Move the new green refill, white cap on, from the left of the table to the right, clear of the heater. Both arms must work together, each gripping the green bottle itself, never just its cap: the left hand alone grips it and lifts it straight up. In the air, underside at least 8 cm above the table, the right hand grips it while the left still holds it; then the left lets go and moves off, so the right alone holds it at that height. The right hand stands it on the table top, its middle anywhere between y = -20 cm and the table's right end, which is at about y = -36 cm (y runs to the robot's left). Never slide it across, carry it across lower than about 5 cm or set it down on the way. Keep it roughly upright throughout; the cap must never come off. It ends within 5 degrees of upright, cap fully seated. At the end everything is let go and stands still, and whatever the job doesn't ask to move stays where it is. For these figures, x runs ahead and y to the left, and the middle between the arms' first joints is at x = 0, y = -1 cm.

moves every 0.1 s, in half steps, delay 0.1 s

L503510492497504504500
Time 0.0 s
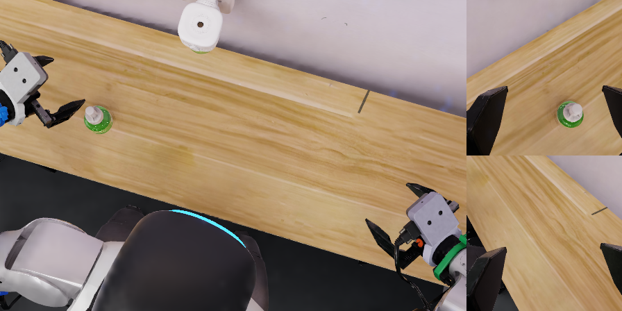C580 R557733273445559559576507564080e552700210 L437735320563559551562503422080e413697252

L503520483495506507500
L506540472488512513500
L508548467486516516500
L506550468486516516500
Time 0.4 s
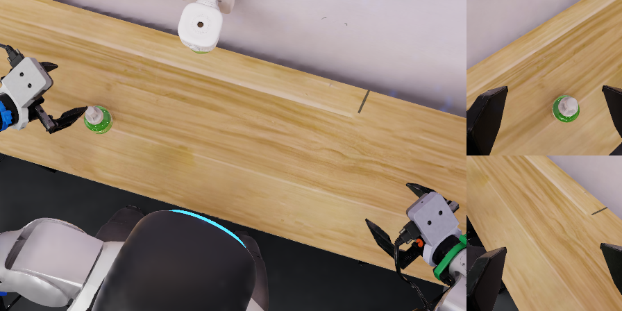C580 R557733273445559559576507564080e552700210 L439741316562564545558501418080e414697252

L502544477489514514500
L502538486491512513500
L502530490492510511500
L503524492494508510500
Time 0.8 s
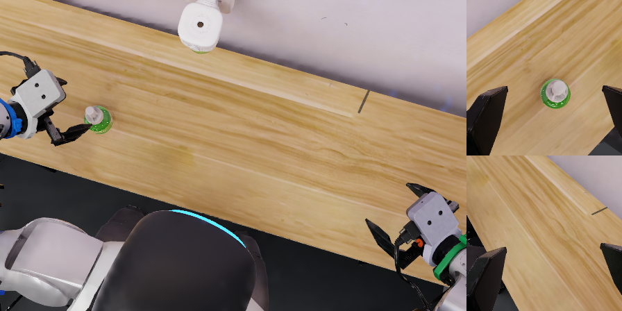C580 R557733273445559559576507564080e552700210 L439747313560571537553500415080e414697252

L501520493495508507500
L500516496496506506500
L499516498496506506500
L500516500496506506500
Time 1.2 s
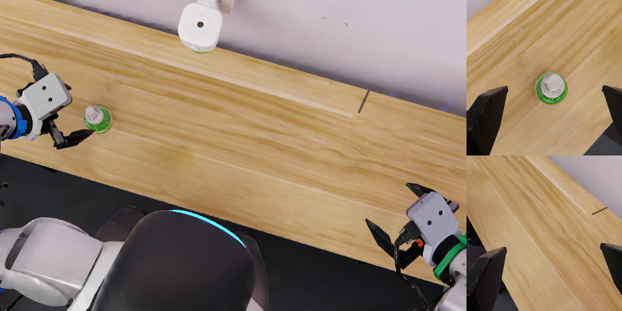C580 R557733273445559559576507564080e552700210 L439751311559574532550499413080e415698254

L500516500496506506500
L500510500498504505500
L500506500
hold
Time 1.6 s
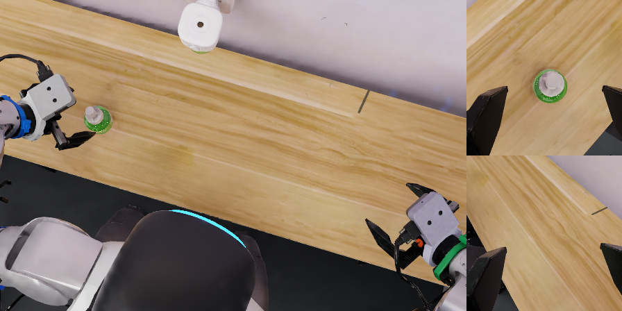C580 R557733273445559559576507564080e552700210 L440753311558576530548498412080e415698255

hold
hold
L499510503
L502522504
L504542504
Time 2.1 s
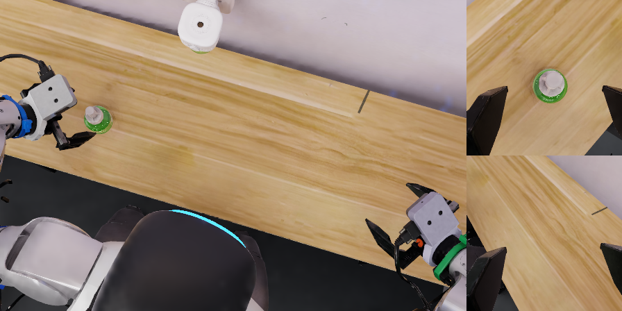C580 R557733273445559559576507564080e552700210 L440754312558576530547499412080e416699256

L507552501
L504552500
L504546498498502501488
L505538497498502501488
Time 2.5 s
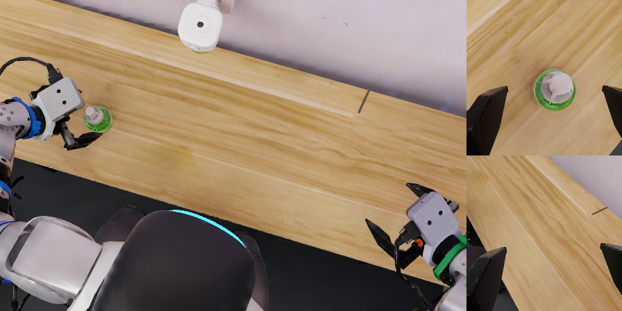C580 R557733273445559559576507564080e552700210 L441762313558576530547499412075e420702259

L505532497498502501493
L505526497
L505522497
L504518496
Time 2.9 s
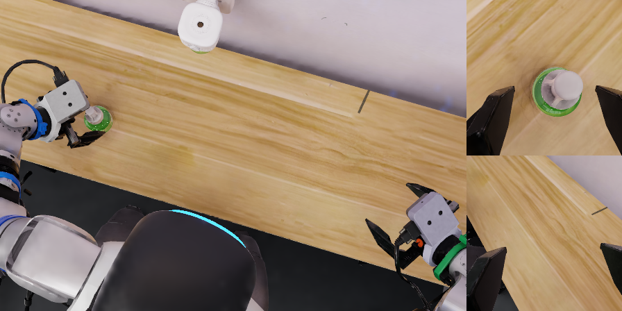C580 R557733273445559559576507564080e552700210 L442767313558576530547499412068e422704262

L507518496500500500495
L508518498499500498495
L508516498
L505510497
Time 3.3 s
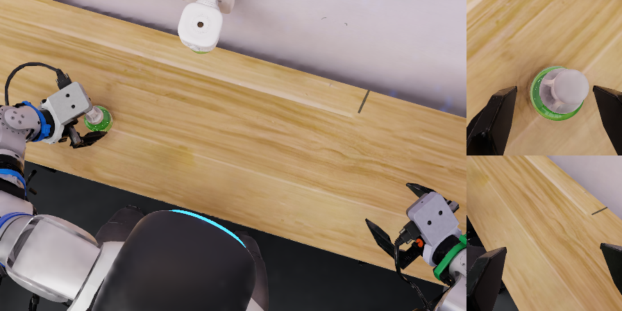C580 R557733273445559559576507564080e552700210 L442769313558576530547499412064e424705264

L504508496
L507504496
L507504496
L507502496
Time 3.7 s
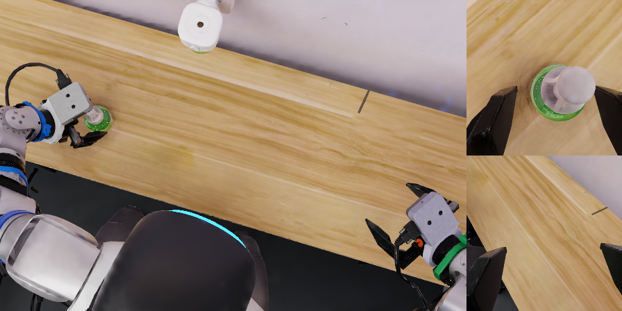C580 R557733273445559559576507564080e552700210 L442769313558576530547499412064e425705264

L506504495
L506504495
L504504496
L504504496
L504504496
L505502497
L507502496
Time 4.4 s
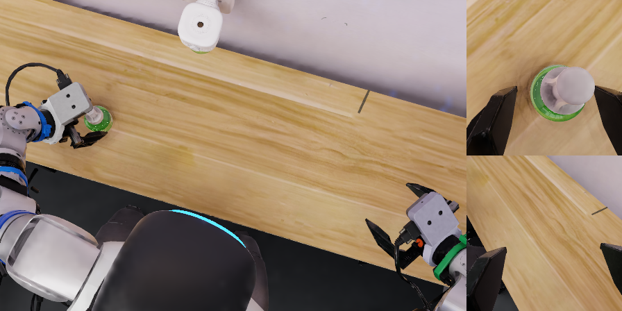C580 R557733273445559559576507564080e552700210 L442770313558576530547499412064e425705264

L505502497
L505502497
L503502496
L503502496
L503502496
L503502496
L503502496
L503504496
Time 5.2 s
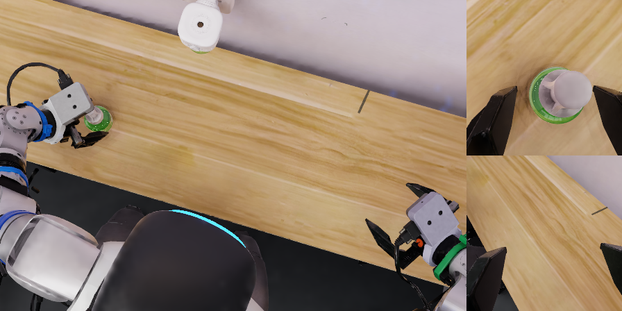C580 R557733273445559559576507564080e552700210 L443769313558576530547499412064e425705264

L501504497
L500504496
L504502498
L504500498
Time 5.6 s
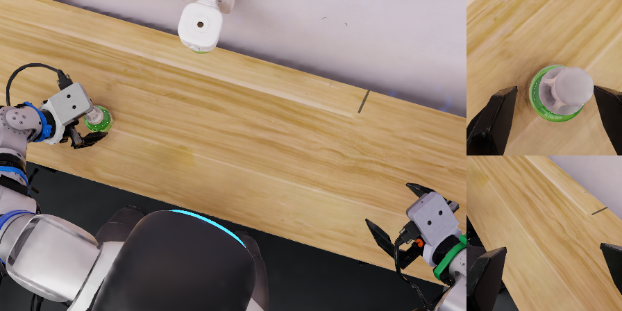C580 R557733273445559559576507564080e552700210 L442770313558576530547498412064e425705264

L504500498
L504500498500502500460
L503502496498502501460
L503502496498500501460
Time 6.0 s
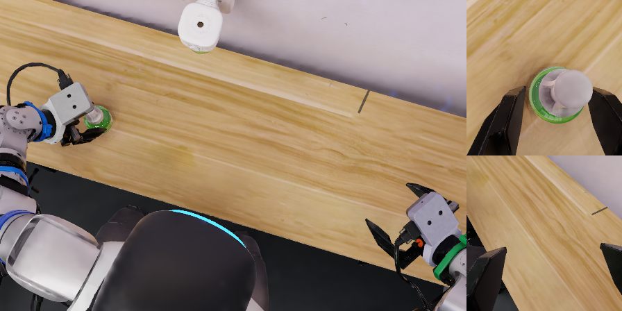C580 R557733273445559559576507564080e552700210 L442770313558576530547499412046e425705264

L503502496498500501460
L501502497500500500460
L501502497500502500460
L501486497
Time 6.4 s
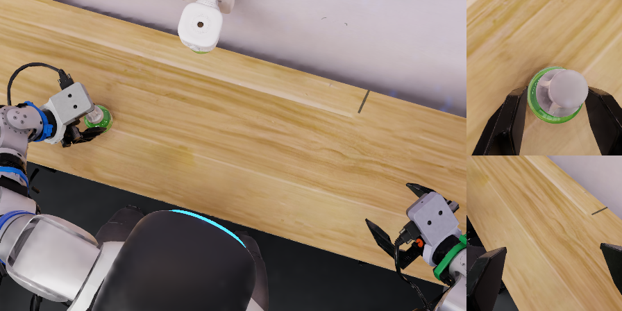C580 R557733273445559559576507564080e552700210 L443770313558576530547499412046e424705263

L501470497
L503442501500508500490
L506420508501514497490
L508422507501516497490
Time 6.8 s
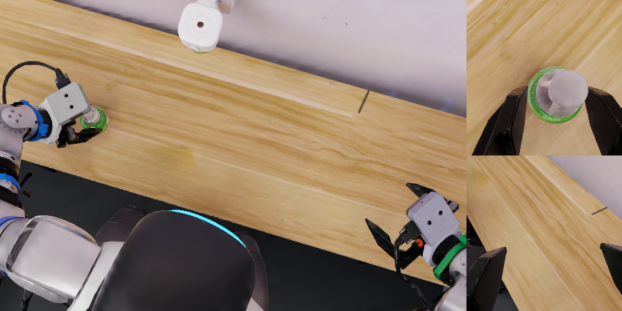C580 R557733273445559559576507564080e552700209 L442762312558577526542499409046e420702261

Re507486496 L513422503500520496490
Re509486496 L513418500500524496490
L511420499501526497490
R496500502 L536438487501526497490
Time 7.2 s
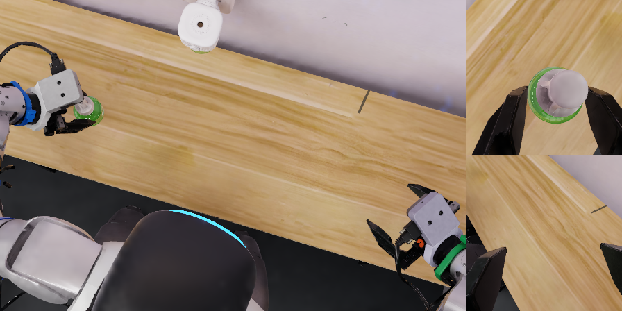C580 R557734273445560558576507564080e553699209 L443749312561577517529499404046e416697261

L557454476500528496490
L566464471500528496490
L570476470501528497490
L572486464500528500490
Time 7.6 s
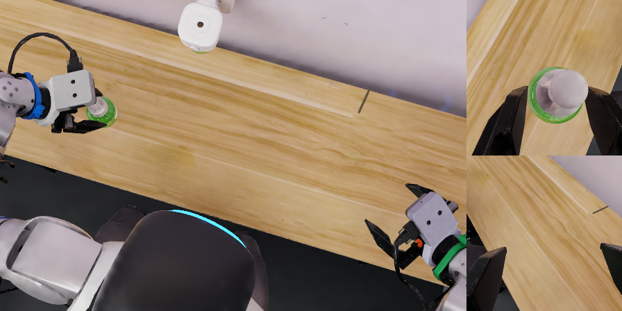C580 R557734273445560559576507564080e553699209 L453743307565576507513499401046e414695261

L571490467500528500490
R488502499501498502500e503492492 L572492469502528499490
R477506498e501494488 L573496468500528500490
R468508498504496503500 L572498469500528500490
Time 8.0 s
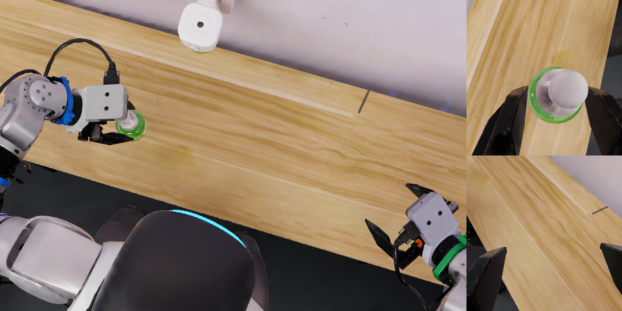C580 R556734272445560559576507564080e553699208 L465741301565576496495498400046e416696264

R445512503506492504500 L572500466500528500490
R430518504507490505500 L573502463500528500490
R424520504507488505500 L570500465500528500490
R424522504507488505500 L569500468501528502490
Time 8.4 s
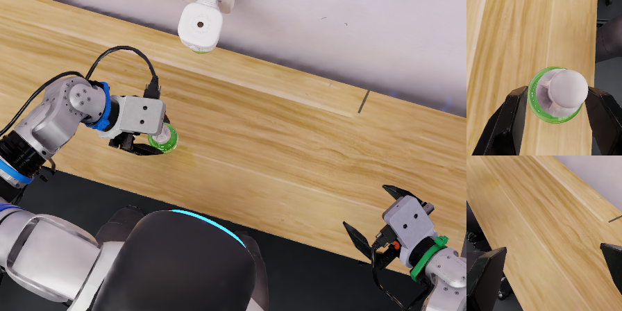C580 R546737273440555558573508568080e550701205 L478741295564575485478499402046e420698269

R422524505506488504500 L568502466501528502490
R415524504506486504500 L572502464498528501490
R444516504504490500500 L546502475498518501490
R443514506505490502500 L546502475498518501490
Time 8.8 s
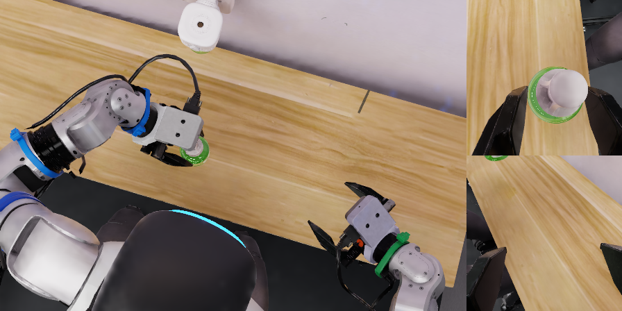C580 R533740274435551556569507572080e547704205 L490741290561575475463499407046e427701274

R433516509506490504500 L554502473501522502490
R420518511506488504500 L566498471502526499490
R441514507504490503500 L543502479501518502490
R451512509503490501500 L536504482499514503490
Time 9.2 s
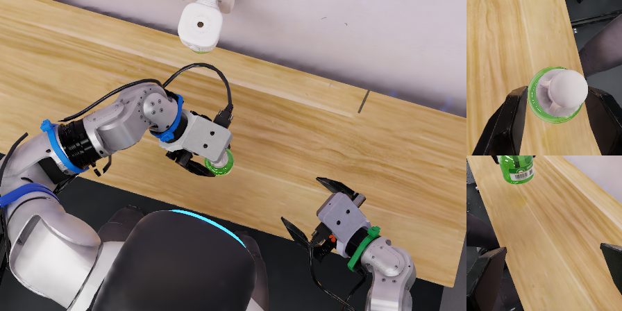C580 R523743275431548555565506576080e544708206 L498741286557575468452499412046e433703278

R455508513503492501500 L535500485500514500490
R455508513503492501500 L538498486500514500490
R462508510501494502500 L530498487500512500490
R466504508503494501500 L527496491502510499490
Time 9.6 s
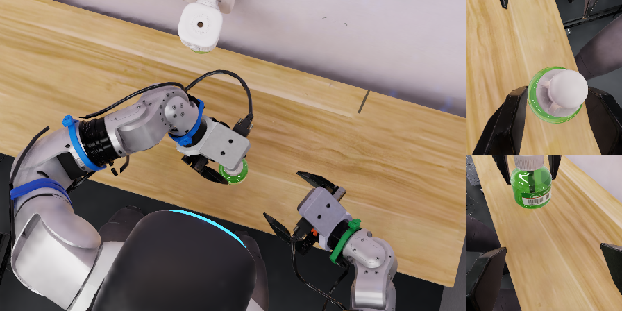C580 R517744278429546554563506578080e542710208 L504742283554576463445498416046e438704280

R472504507 L523496493502508499490
R479504504 L518496496502506499490
R480502505501496502500 L515496495501506497490
R479500506 L518494496501506497490
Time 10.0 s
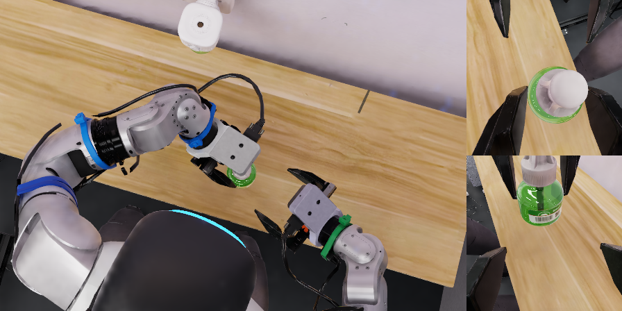C580 R514744279428545553562506578080e541711209 L505743282552576461443497418046e441704281

R478500509501494502500 L521492494501508497490
R479502506 L521492494501508497490
R482502504 L516494496501506497490
R487504500 L511494499
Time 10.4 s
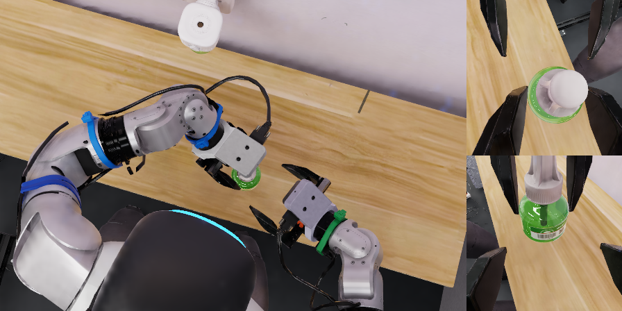C580 R512744280427545552561506579080e541711210 L508742281551576459441497420046e443704282

R489502501 L509492500
R491500500 L509492500
R491500500 L509492500
R491500500 L509492500
R491500500 L509492500
R491500500 L509492500
R491500500 L509492500
R491500500 L509492500
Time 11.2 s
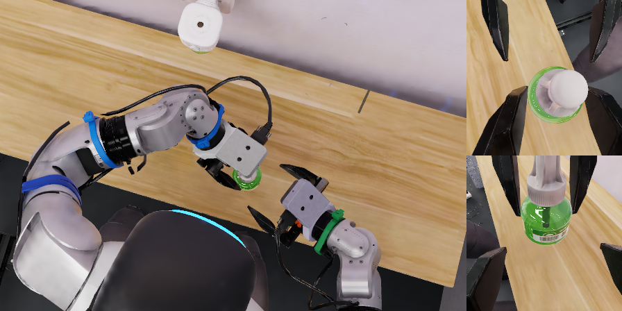C580 R512744280427545552560506580080e541712210 L507743281551576459440497420046e443704282

R494500501 L509492500
L506494499
L506494499
L506494499
L506494499
L506494499
L504494500
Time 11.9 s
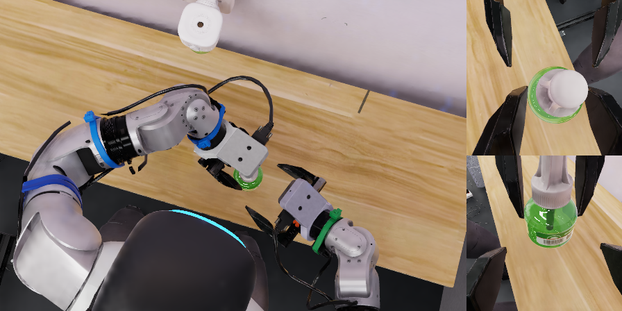C580 R511744280427545551560506580080e540712211 L508742281551575459440498420046e444704282

L504496500
hold
hold
hold
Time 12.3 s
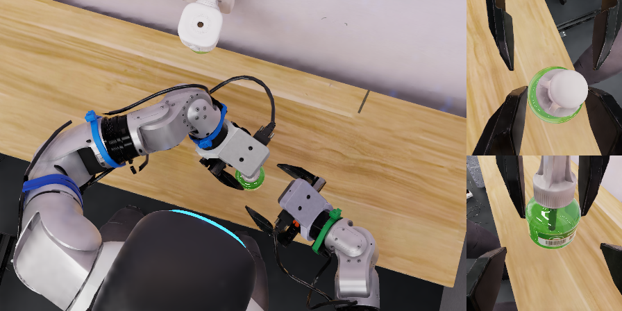C580 R511744280427545551560506580080e540712211 L509742281552575459439499421046e444704282

hold
R490500507502500499490
R482502513502500499490
R484502513500500500494
R485504510498500501489
R487504509498500501490
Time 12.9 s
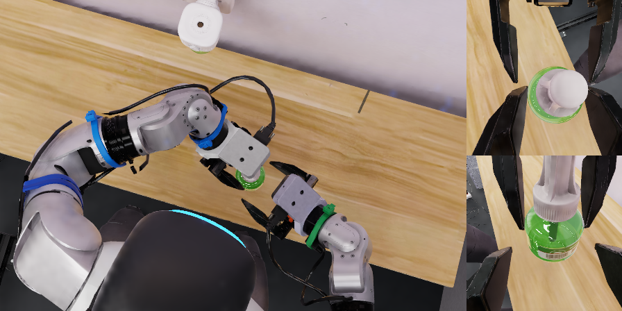C580 R508744282427544552560505580066e539713212 L509741281552575459439498420046e444704282

R487504509500500500494
R488504508
R492504506
R492502506
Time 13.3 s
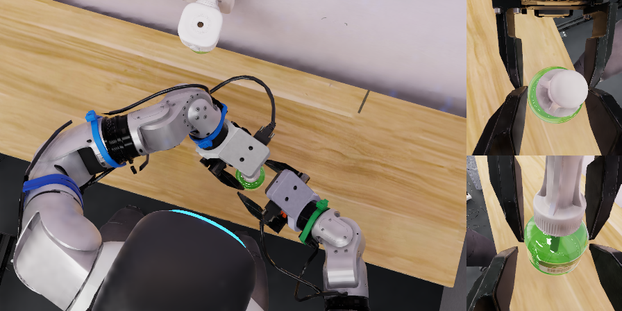C580 R506745284426544552559505580061e538713214 L509742281552575459439498420046e444704282

R492502506
R495502503497500499460
R496502502497500499460
R500500500500500500460
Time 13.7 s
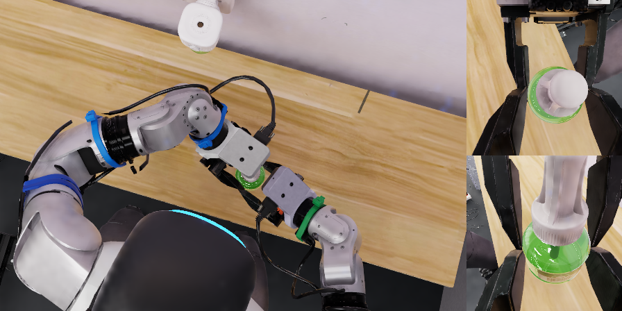C580 R505745285427544552560505580046e538714215 L509742281552575459439498420046e444704282

R500500500500500500460
R500500500500500500460
hold
hold
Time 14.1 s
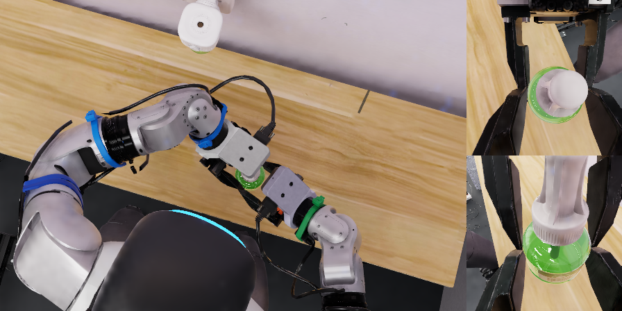C580 R505745285427544552560505580046e538714215 L509742281551575459439498420046e444704282

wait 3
L499500498500500500519
L499500498500500500519
L500500500500500500516
hold
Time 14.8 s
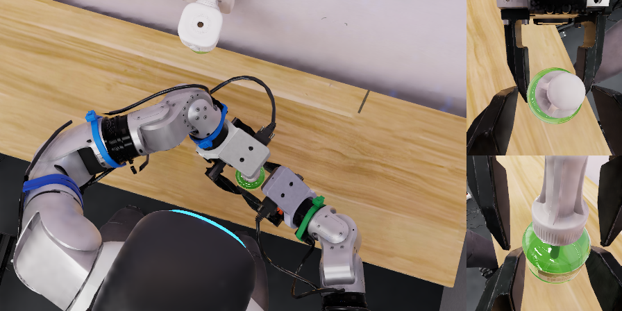C580 R505745285427544552560505580046e538714215 L509741281552575459439499421063e444704282

hold
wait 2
L487488506501500502509
L478476513501500502509
L462456517500500500512
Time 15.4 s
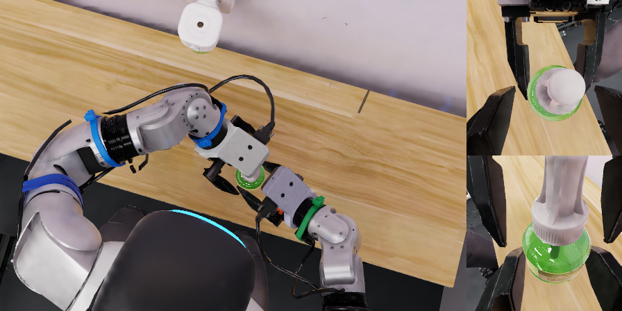C580 R505745285427544552560505580046e538714215 L507740282551576460439499421071e442703283

L451444518499500498508
L447440515498500496505
L445440507e446454509
L445440505e443448506
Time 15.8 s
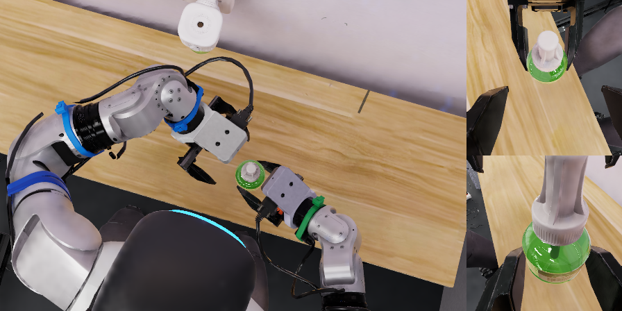C580 R505745285427544552560505580046e538714215 L498731286551577461439500420079e435698284

L457452499
R508500498500506500490 L473462496
R519500497500512500490 L476474496
R541498493500526500490 L481484498
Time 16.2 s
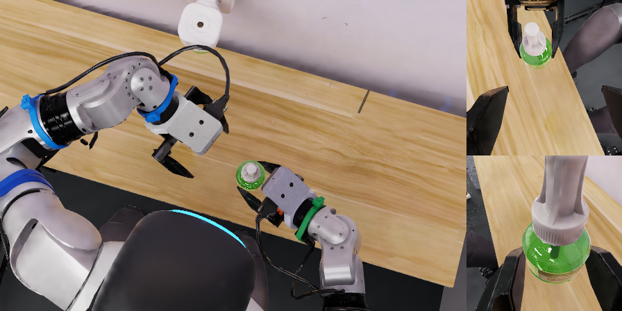C580 R506746284428545553561506579046e538714213 L492724287552576460439500421079e429691285

R559496493503536501490 L491492500e487474504
R572492491503542501490 L496498500e489474505
R575490494503544501490 L496500497
R578490495504546500490
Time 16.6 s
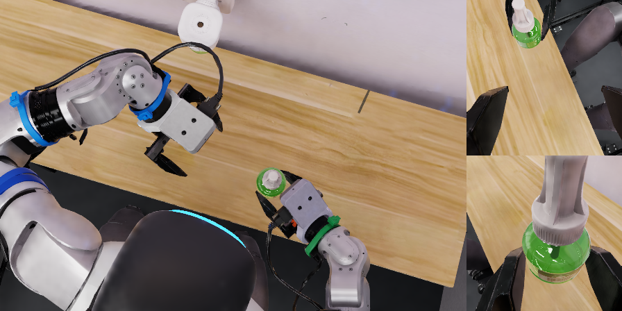C580 R517746282442545568578506563046e537713206 L491723286552576460439500421079e427688285

R579492492503546501490
R581492491502546499490 L496500502
R580492489502546499490 L496500502
R581494488502546499490 Le496484504
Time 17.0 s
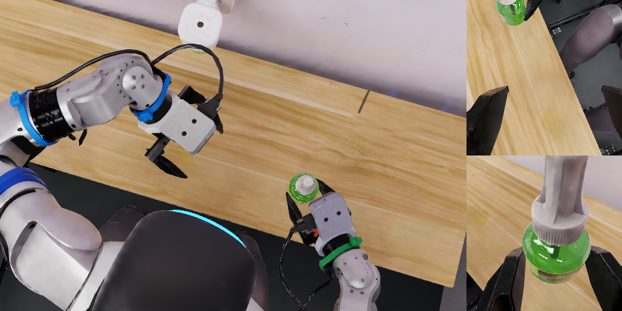C580 R530746280463546581592506539046e534711199 L491723286552575459439499421079e427688285

R581494487503548501490 Le496484504
R581496487503548501490
R580496485502548499490
R581498484502546499490
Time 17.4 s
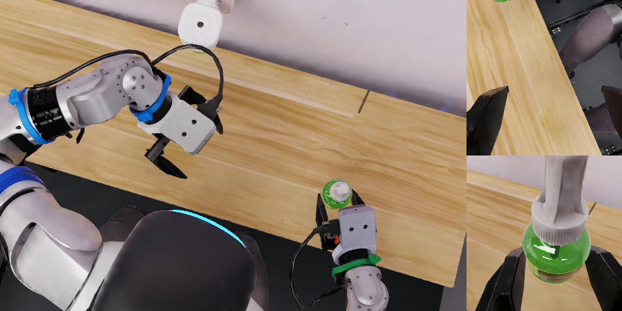C580 R544746278487545588599506512046e531711196 L491723286552575459439499421079e426686286

R580498480500546500490
R580504480500546500490
R581512478498548501490
R576524478498548501490
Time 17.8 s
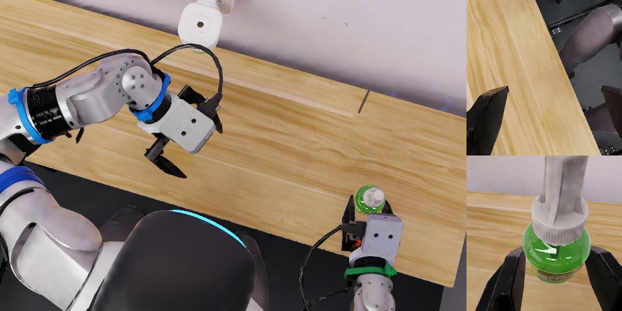C580 R555746276508544589599506488046e529712196 L490723286552575459439499421079e426686286

R572536478497548499490
R557552480497546499490
R546562484498546496490
R530570485498546496490 Le497488504
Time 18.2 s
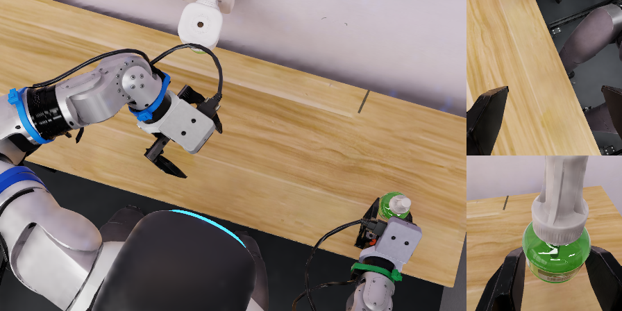C580 R566754274535545582590508458046e524716201 L490723286552575459439499421079e426686286

R520570486496544496490 Le497488504
R512548487496528496490
R506542490496512496490
R504540491
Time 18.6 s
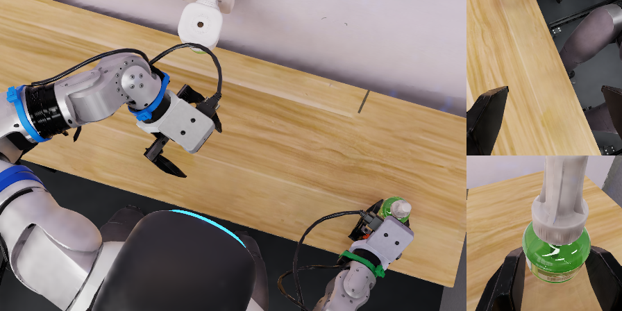C580 R569763273551545573580506441046e521719208 L490723286552575460439499420079e426685286

R499542494
R496536493
R496530496
R496524497
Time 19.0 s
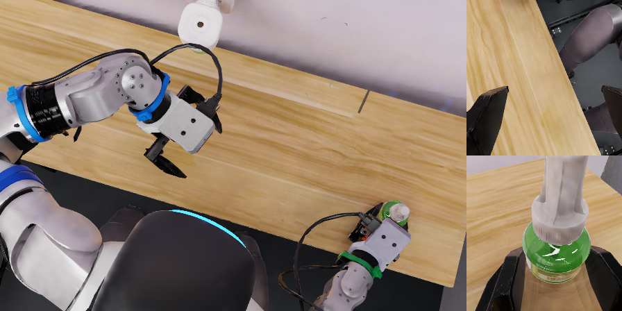C580 R570769272552545573579506440046e522719212 L490723286552575459439499421079e426685286

R496518496
R494516496
R495516498
R494518501
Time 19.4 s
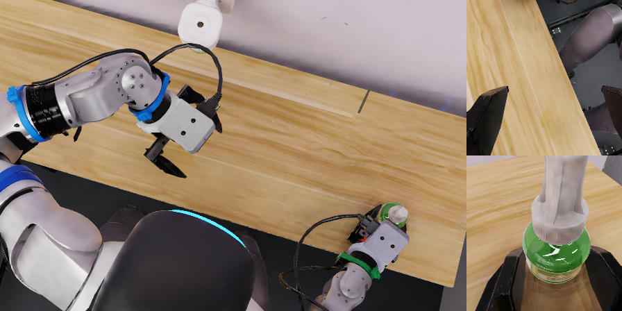C580 R570772272552545572579506439046e523719215 L490723286552575460439499421079e426685286

R493520499
R494514496
R494508496
R493508495
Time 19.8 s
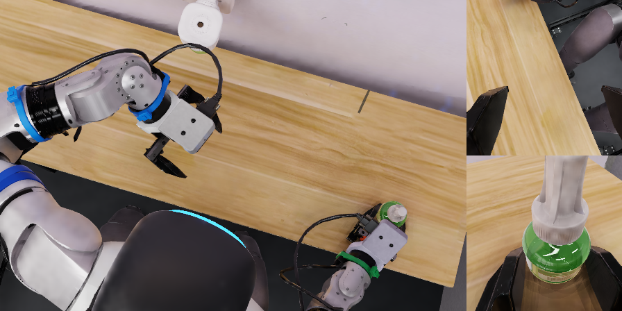C580 R570773272553544573579506439046e524719218 L490723286552575460439499421079e426685286

R494508496
R494508496
R494508496
R494508496
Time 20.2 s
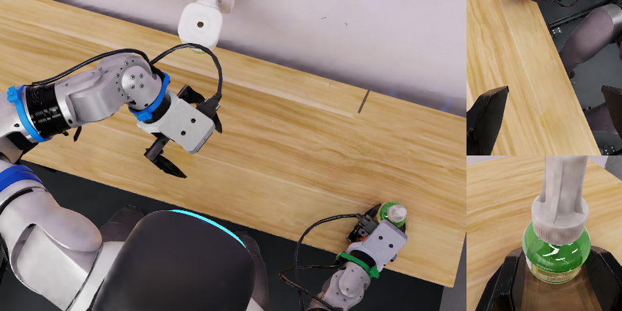C580 R570773272553544573579506439046e524719218 L490723286552575460439499421079e426685286

R494508496
R494508496
R494508496
R494508496
R494506496
R494506496
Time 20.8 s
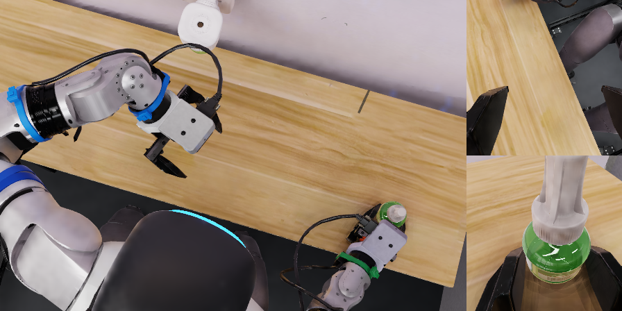C580 R570773272552544573580505440046e525719218 L490723286552575460439499421079e426685286

R494506496
R495506498
R495506498
R496506496
R496506497
R495506498
R495506498
R495506498
R494506496
R495506498
R495506498
R496506496
R495506498498500501518
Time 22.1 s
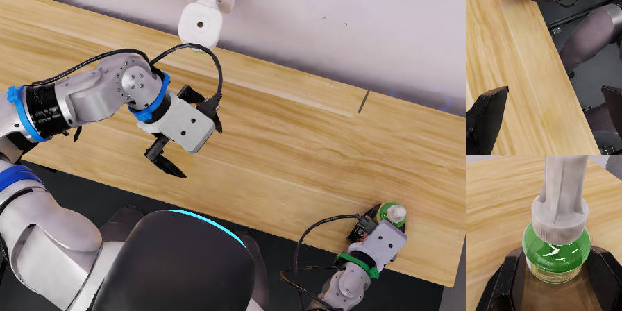C580 R570773272552544573580505440046e525719218 L490723286552575459439499421079e426685286

R495506498498500501518
R496506497498500501515
R496500502
R496500502
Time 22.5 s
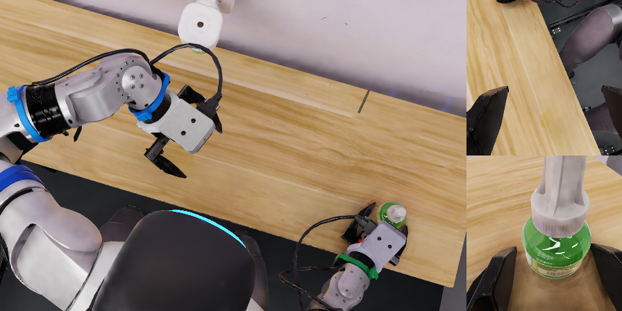C580 R570774272552545573580505440063e524719218 L490723286552575459439499421079e426685286

hold
hold
R493490495500500500514
R489480487500500500514
R484454477500500500510
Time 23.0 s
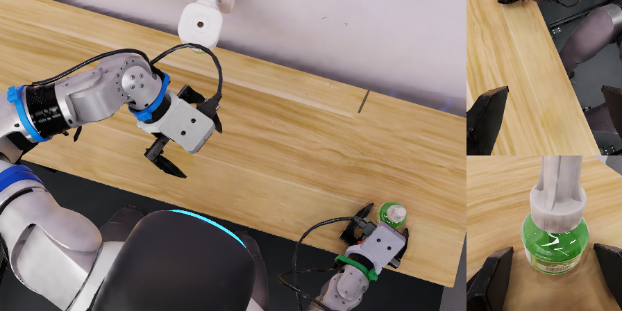C580 R569774269552547572579504439075e522719213 L490723286552575459439499421079e426685286

R480432474
R479420477506498499500
R482422482508498498500
R487442488506500499500
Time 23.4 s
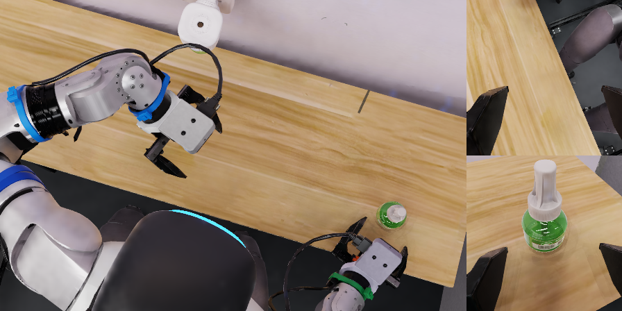C580 R564764263551547572580504441078e516717201 L490723286552575459439499421079e426685286

R494458492
R497476499
R500486500
R502492499
